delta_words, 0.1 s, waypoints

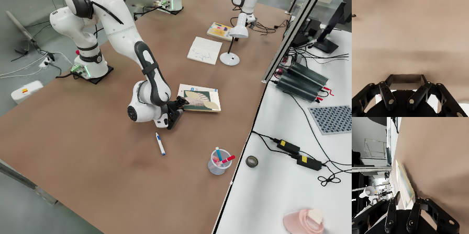R 97 815 675, 70 48 52, -38 88 -29, 48. L 562 863 1462, 0 100 -1, -43 -1 -90, 88. Camera 862, 5 80 59, 100 -6 0

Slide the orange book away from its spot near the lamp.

R right 11 up 18 near 2 tipaway 2 tipright 3 close 1 L left 19 up 4 away 13 tipaway 1 close 1
